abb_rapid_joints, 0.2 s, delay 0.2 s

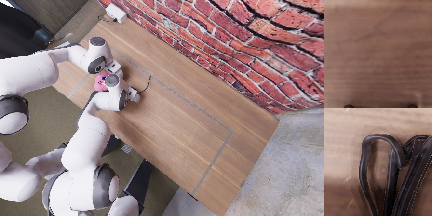R joints 44 54 -7 -84 9 138 69, 562 181 16, 0 -1 -100, 16 -99 1, 44. L joints 16 43 -8 -98 10 129 48, 615 353 43, -21 1 -98, 0 -100 -1, 78. Camera 524 -136 899, 11 8 -99, 58 -81 0
T_ROB_R: MoveAbsJ [43.6,54.0,-7.4,-84.3,8.7,137.7,68.8], vmax, fine, tool0;
T_ROB_R: g_MoveTo 44.4;
T_ROB_L: MoveAbsJ [16.0,43.2,-7.6,-98.1,9.9,128.8,47.8], vmax, fine, tool0;
T_ROB_L: g_MoveTo 77.6;

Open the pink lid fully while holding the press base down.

T_ROB_R: MoveAbsJ [43.8,52.0,-7.6,-85.6,8.6,137.1,68.7], vmax, fine, tool0;
T_ROB_R: g_MoveTo 48.3;
T_ROB_L: MoveAbsJ [16.1,42.7,-7.8,-97.6,9.6,127.7,48.0], vmax, fine, tool0;
